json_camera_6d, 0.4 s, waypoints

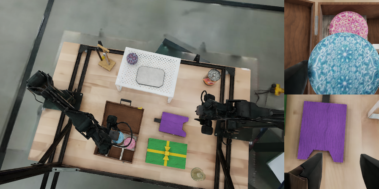R 268 101 937, -46 17 87, 17 -95 27, 34. L -132 221 1002, 51 35 79, -23 94 -26, 61. Camera 1147, 0 -27 -96
{"right": {"position": [0.268, 0.101, 0.937], "rotation": [-0.873, -0.268, -0.407, 0.166, -0.949, 0.268], "gripper": 0.034}, "left": {"position": [-0.132, 0.221, 1.002], "rotation": [0.829, 0.046, -0.558, -0.231, 0.936, -0.265], "gripper": 0.061}}

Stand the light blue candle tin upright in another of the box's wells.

{"right": {"position": [0.267, 0.101, 0.936], "rotation": [-0.873, -0.259, -0.413, 0.156, -0.951, 0.266], "gripper": 0.034}, "left": {"position": [-0.136, 0.232, 1.015], "rotation": [0.828, 0.048, -0.559, -0.231, 0.937, -0.262], "gripper": 0.050}}
